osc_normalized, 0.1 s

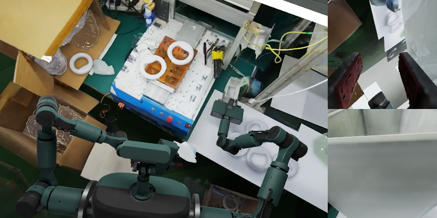R 581 -365 120, 94 -19 -28, -20 -98 -2, 62. L 203 -139 248, 0 -85 -52, 74 -35 57, 33. Camera 132 -67 1275, 28 4 -96, 13 -99 0

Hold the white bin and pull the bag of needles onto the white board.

[0.140, -0.048, -0.024, 0.009, 0.008, -0.041, -0.13, 0.000, 0.000, 0.000, 0.000, 0.000, 0.000, 0.59]
